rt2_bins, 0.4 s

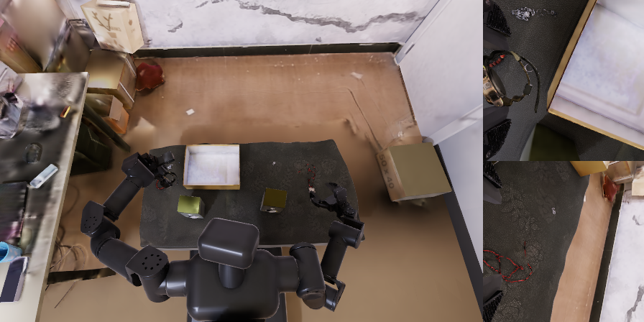R 377 -438 173, 75 33 -58, 41 -91 1, 82. L 454 346 150, -1 -24 -97, -92 -37 10, 64. Camera 62 -24 1437, 35 -2 -94, -3 -100 1

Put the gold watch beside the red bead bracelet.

0 128 128 128 128 128 128 0 100 150 99 130 139 123 78
